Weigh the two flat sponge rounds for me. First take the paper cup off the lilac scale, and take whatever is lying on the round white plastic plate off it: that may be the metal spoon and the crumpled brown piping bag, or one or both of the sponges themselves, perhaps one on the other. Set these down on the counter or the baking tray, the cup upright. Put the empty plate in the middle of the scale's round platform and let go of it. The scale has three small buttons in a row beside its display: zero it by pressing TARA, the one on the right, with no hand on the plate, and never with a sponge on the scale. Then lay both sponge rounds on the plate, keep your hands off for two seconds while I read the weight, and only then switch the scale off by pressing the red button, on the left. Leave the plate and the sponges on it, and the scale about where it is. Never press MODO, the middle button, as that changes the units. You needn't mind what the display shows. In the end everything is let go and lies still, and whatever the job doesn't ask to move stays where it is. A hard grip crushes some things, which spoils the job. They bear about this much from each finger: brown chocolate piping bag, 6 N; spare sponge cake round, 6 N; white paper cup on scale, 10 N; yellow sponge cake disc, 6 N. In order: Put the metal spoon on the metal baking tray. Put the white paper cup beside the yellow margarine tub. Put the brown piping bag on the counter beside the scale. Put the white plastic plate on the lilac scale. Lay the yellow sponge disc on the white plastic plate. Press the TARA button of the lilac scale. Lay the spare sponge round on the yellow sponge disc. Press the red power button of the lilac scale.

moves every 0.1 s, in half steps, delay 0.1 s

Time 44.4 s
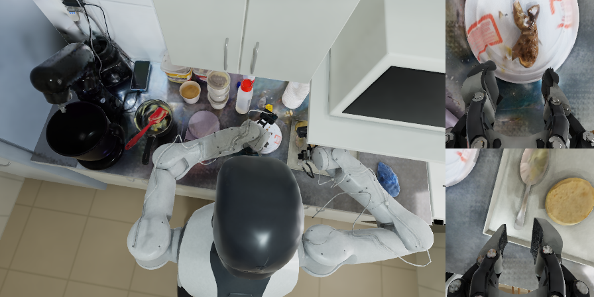C573 R593765324495594534599500516031e643704241 L545769343522594527579499438054e456717303

L512500499
hold
hold
hold
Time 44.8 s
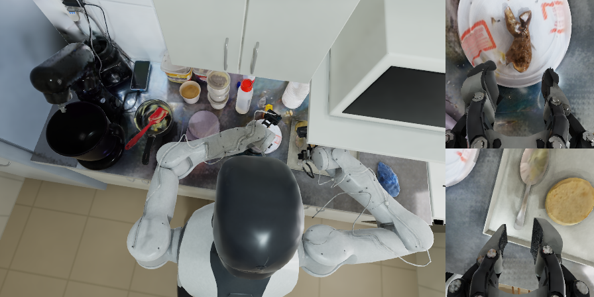C573 R593765324495594534599500515031e643704241 L548769342521594527578500437054e459715303

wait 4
L503518508
L508536515500504500500
L505546512
L503544508498502500500e508502497
L500538504e504498500
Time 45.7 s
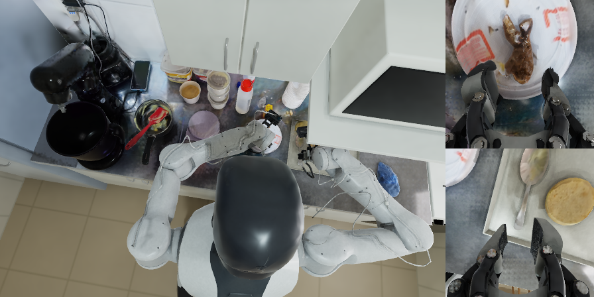C573 R593765324495594534599500515031e643704241 L549775345523594526576500435054e461717303

L497532506
L500518502500500500483
L500510498498500500483
L500502500500500500488
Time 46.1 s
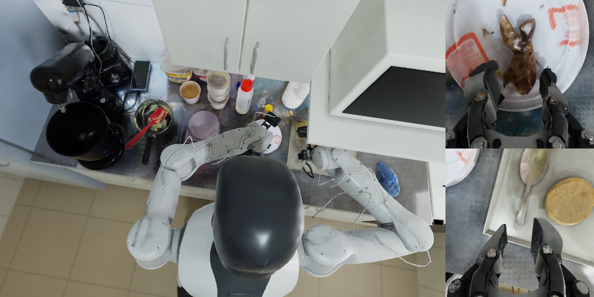C573 R593765324495594534599500515031e643704241 L549780345523594526576500435045e461718302

hold
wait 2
L498486498
L498470498
L500460502
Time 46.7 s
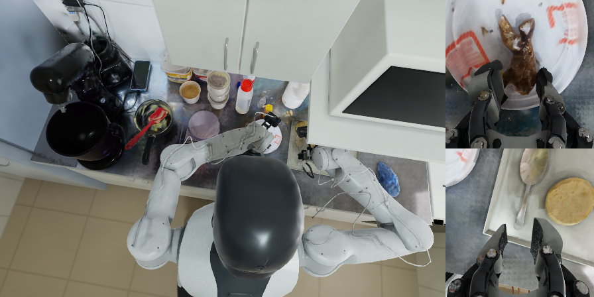C573 R593765324495594534599500515031e643704241 L549779345522594526576500435040e461717303

L500460504
L500476504e499476508
L498490504e499482506
L496498504
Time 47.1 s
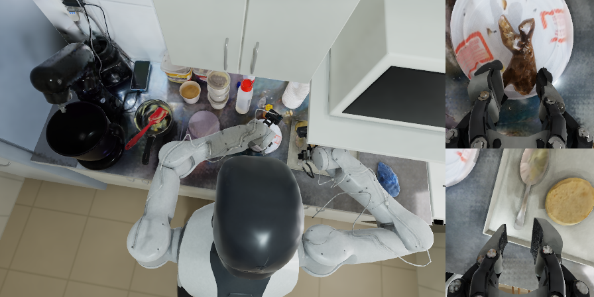C573 R593765324495594534599500515031e643704241 L550773345523594526576499435040e461713304

hold
hold
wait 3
L471494493
L444488486
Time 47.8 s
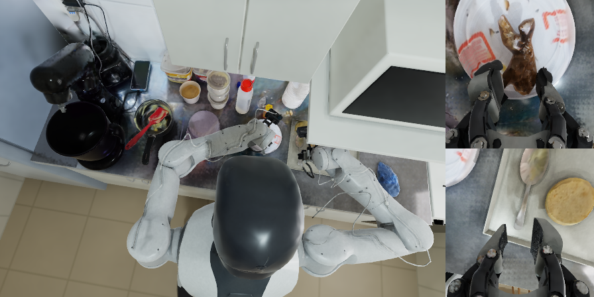C573 R593765324495594534599500515031e643704241 L549773345523594526576500435040e458713304

L407490478498504500500
L384494468498508500500
L370502466500510500500
L373506463500512500500e366486470
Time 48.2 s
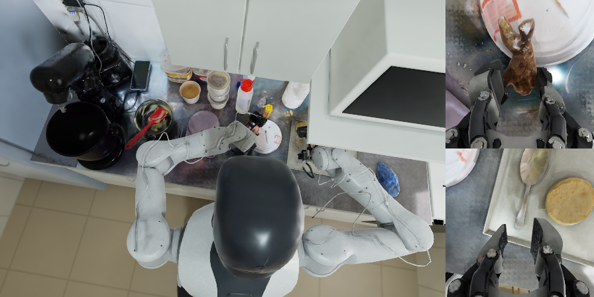C573 R593765324495594534599500515031e643704241 L529771341523594525574500433040e440713304

L413530473500508500500e411494473
L448554487
L481552488
L491538493
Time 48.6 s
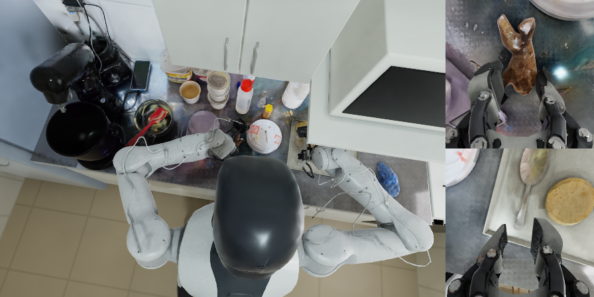C573 R593765324495594534599500515031e643704241 L514778336525594525571500429040e423713299

L500516500500500500516
L500506500498500500516
L500502500500500500511
hold
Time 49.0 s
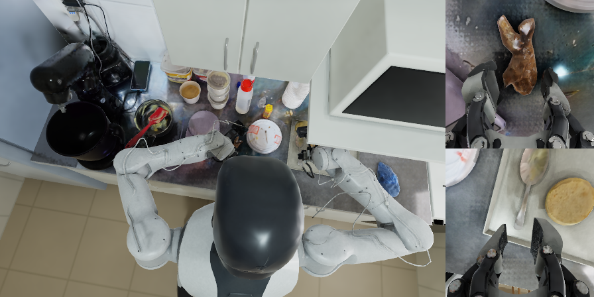C573 R593765324495594534599500515031e643704241 L513781336524594524571500429054e422714298

hold
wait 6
R484502502500490500508 L498476500
R468504505500480500508 L496450500
R443506508500466500505 L460432506504498498500
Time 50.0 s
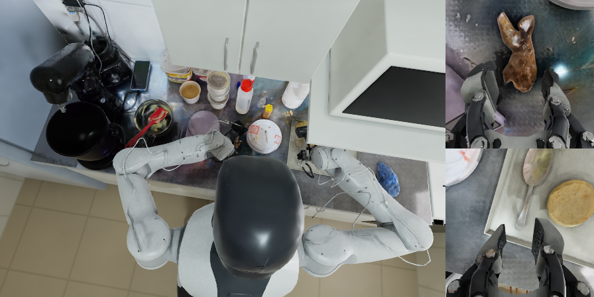C573 R591765325493594534598500520036e643704242 L512779335524594524571500429054e421713297

R429508512500456500500 L422432506506496495500
R421510512498454502500 L394444507507492493460
R421510512498454502500 L390452504509492493460
R419508513500452500500 L386458502507492493460
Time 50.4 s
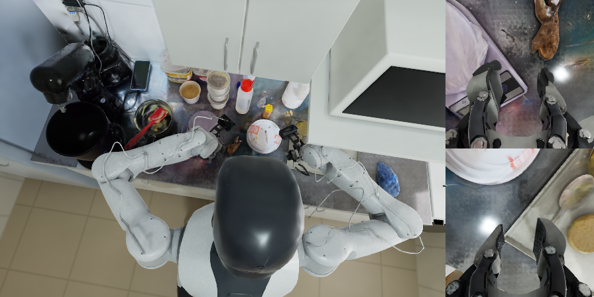C573 R577767327483594530587500549039e640708251 L496767337526592529573500432033e407707290

R419508513500452500500 L386458502507494493476
R417508513500452500500 L384458504509492493491
R419510515500452500500 L384458504508492495500
R421508512500454500500 L384460504508492495500
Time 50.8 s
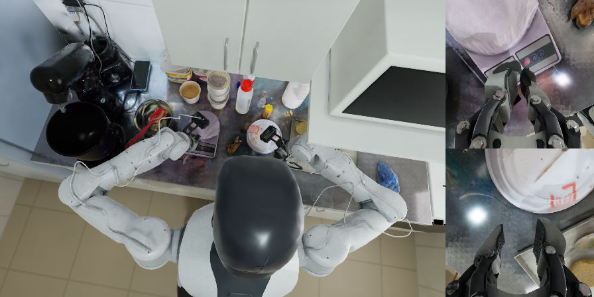C573 R560769329474594522565500576039e634713263 L473758337530589535576500435000e389700272

R425508512500456500500 L382458506509492493500
R443506510500468500500 L382460504508492495500
R459506508500478500500e480486534 L382460504508490495500
R480502504500488500500e492478519 L384460506508490495500
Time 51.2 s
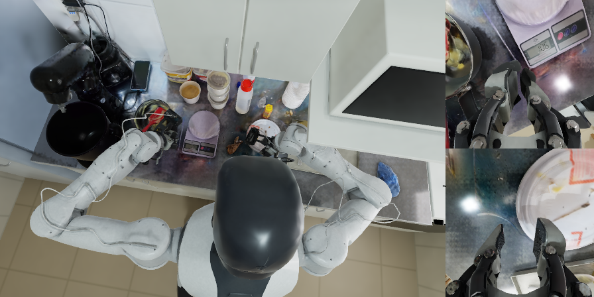C573 R547770332469594514542501591039e627715273 L450750338532585541579500438000e381691251

R494500503 L384460506508492495500
L412468505506492495500
L434476507506492497500
Re504486502 L470488503
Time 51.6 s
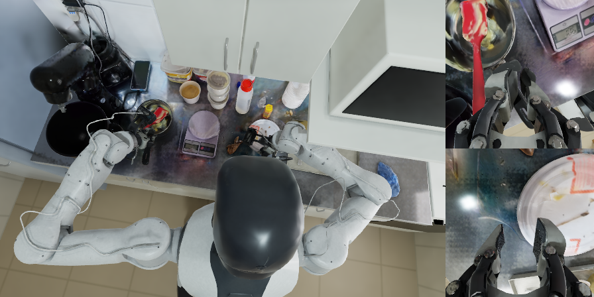C573 R545770332468594513539500592039e626713275 L430744338533583546582500442000e379685237

Re504486502 L488496501
hold
hold
hold
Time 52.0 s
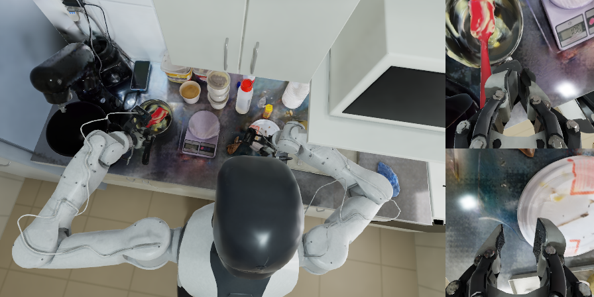C573 R545770332468594513539500592039e626712275 L427743339532582547582500443000e379684235

hold
hold
hold
hold
hold
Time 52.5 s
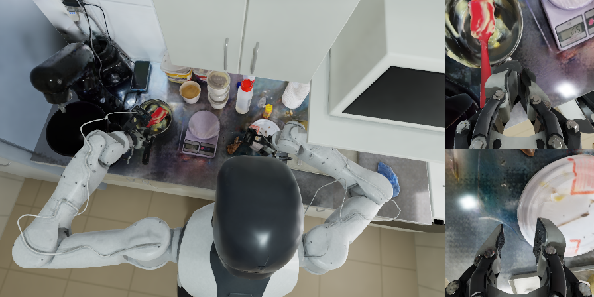C573 R545770332468594513539500592039e626712275 L428743339532582547582500443000e379684235

R494514503
R488528505
R486538503
R486538501
R492534499
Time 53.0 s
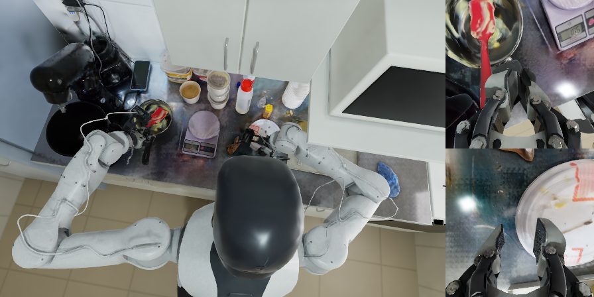C573 R543775333468594514539500592039e625713276 L428743339532582547582500443000e379684235

R496532498
R498520498500500500494
R498508496500498500494e500494502
R498502496500498500488e500492502
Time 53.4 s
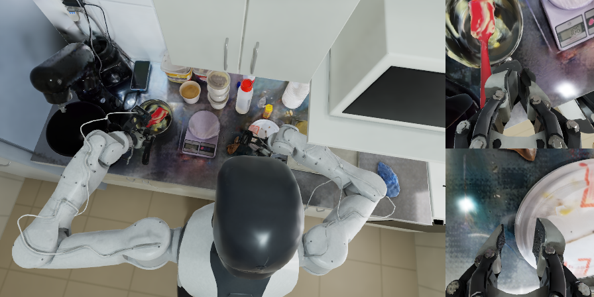C573 R542780334468594513539500592036e624715277 L428743339532582547582500443000e379684235

R500500500500500500488
R500500500500500500488
R500500500500500500488
R500500500500500500488
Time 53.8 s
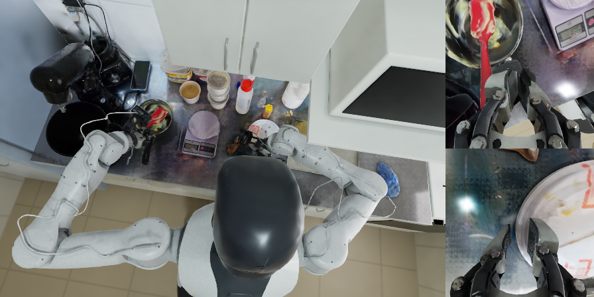C573 R542780333468594513539500592020e624714277 L428743339532582547582500443000e379684235

R500500500500500500490
R500500500500500500493
R500500498500500500494
R500500498500500500495
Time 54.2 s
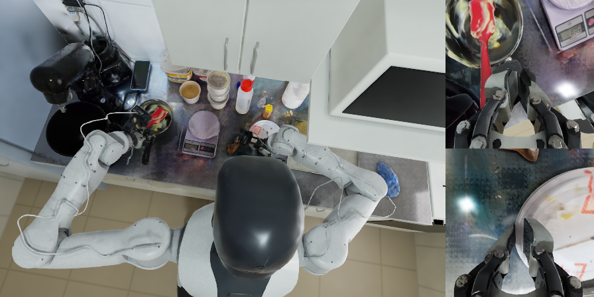C573 R542780333468594513539500592009e624714277 L428743339532582547582500443000e379684235

R500500500500500500495
R500500500500500500504
hold
hold
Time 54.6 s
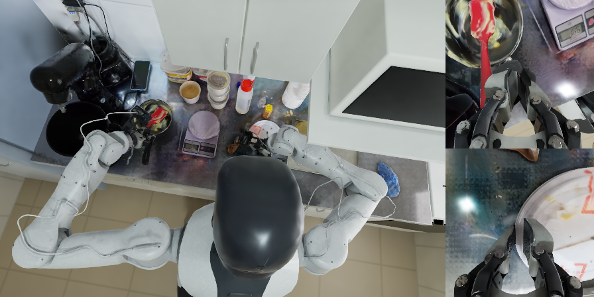C573 R542780333468594513539500592009e624714277 L428743339532582547582500443000e379684235

hold
R499474494
R499448490
R467424495
R439418496
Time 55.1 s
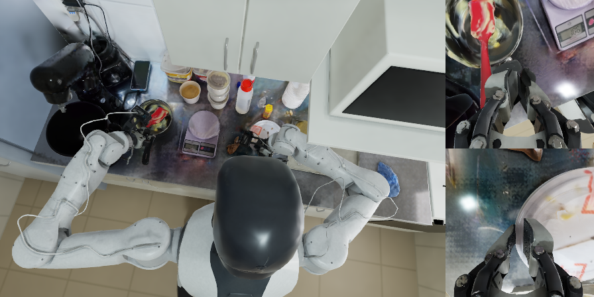C573 R542774332469594513540501592009e623712278 L428743339532582547582500443000e379684235

R400446503
R380480511502500502500
R373498512e403490571
R373498512e398484563
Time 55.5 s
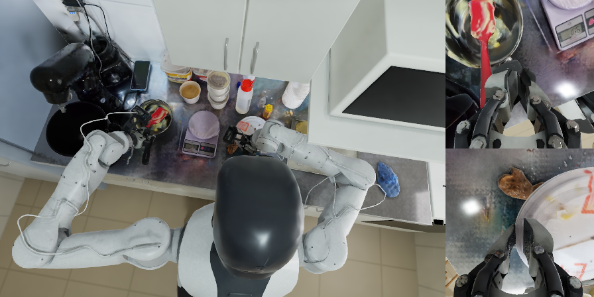C573 R522766332468594513541501591009e611711288 L428743339532582547582500443000e379684235

R375496517502500498500
R375498519
R376498525
R377498533500502500500
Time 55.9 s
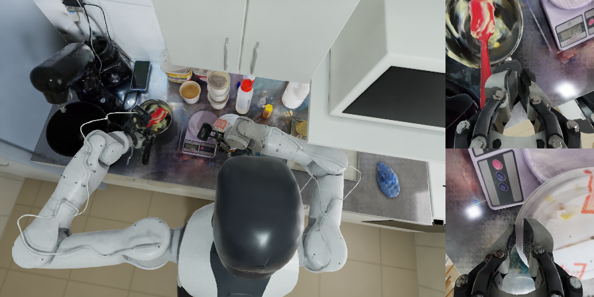C573 R497766336469594514541500591009e589709299 L428743339532582547582500443000e379684235

R382498543
R387500552
R416512543
R445524530
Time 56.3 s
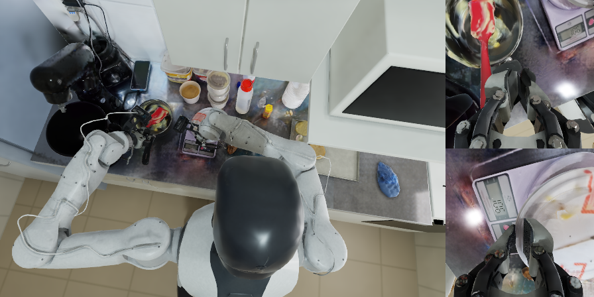C573 R474766345468594514541501591009e565707301 L428743339532582547582500443000e379684235

R477528514e463496494
R492526503e488498497
R502514504502502498525
R500504500502500500525
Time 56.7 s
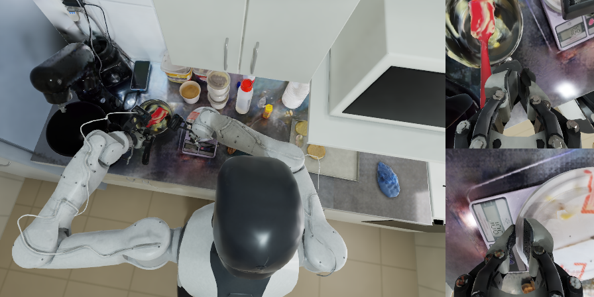C573 R469771347469594514542500591013e556707300 L428743339532582547582500443000e379684235

R498500498500500500517
hold
hold
R498500496
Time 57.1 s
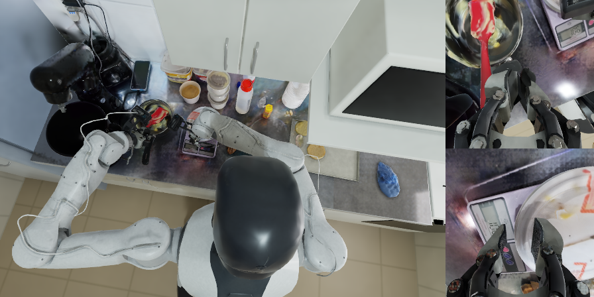C573 R469771348469594515542500591033e556707300 L428743339532582547582500443000e379684235

hold
hold
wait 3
R506472499
R512446499
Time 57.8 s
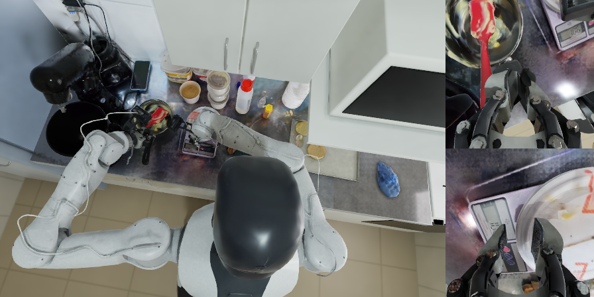C573 R469770347469594514542500591033e558706300 L428743339532582547582500443000e379684235

R562450501502510502540
R610472496502518502540
R640494493502522500540 L523506493494502503500
R633502488502520500525 L549512487490502505500
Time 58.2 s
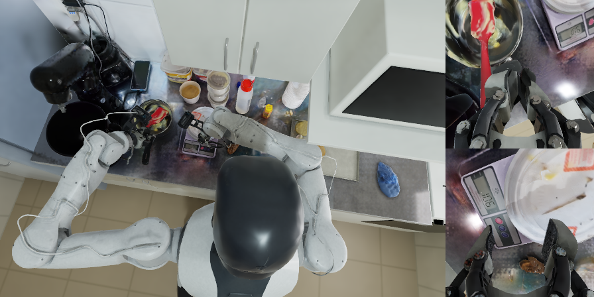C573 R484763346470594517551500586071e573705301 L428743339532583547582500443000e379684237

R633506486500520500513 L590518478487506509500
R637508485500520500500 L609524470483508514500
R637508485500520500500 L625526467481512514500
R635508486500522500500 L623528467479510514500
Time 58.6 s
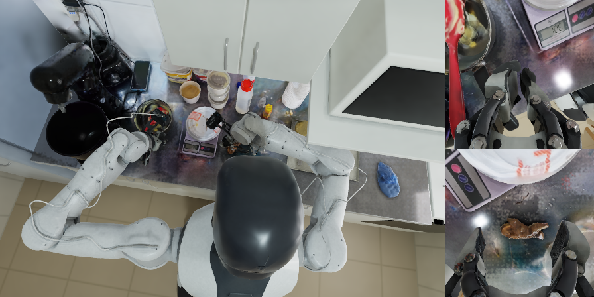C573 R512765343473594521563500578090e599706296 L444748334525590536581501442000e381689249

R635508488500522500500 L624534471479510514500
R635508488500522500500 L622542473479510514500
R637508485500522500500 L612554478489506507500
R635508486502522500500 L603560483
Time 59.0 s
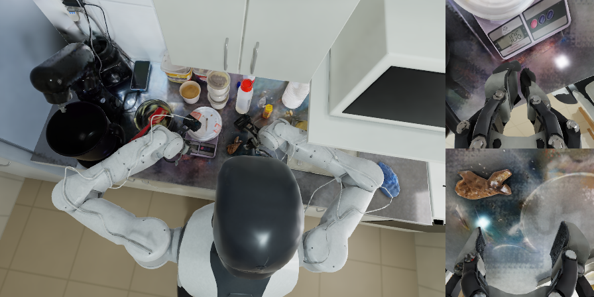C573 R539766340477594525574500567090e619706283 L468756328517596523579500438000e390699273

R635508486502522500500 L575556486
R635508486500522500500 L553546490
R637508485500522500500 L524526497
R637508485500522500500 L508510495e503484508
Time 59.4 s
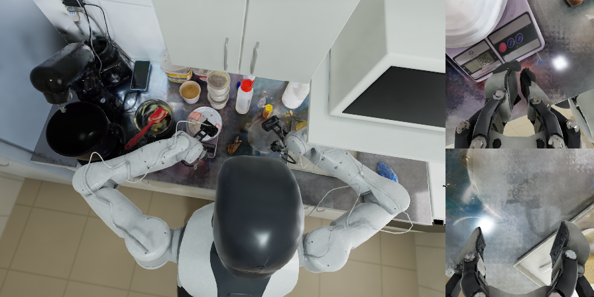C573 R566768337481594529584500555090e634705265 L481765326517596522578500438000e398704283

R637508485500524500500 Le498476504
R637506487500524500500
R637508487500522500500
R635508488500522500500
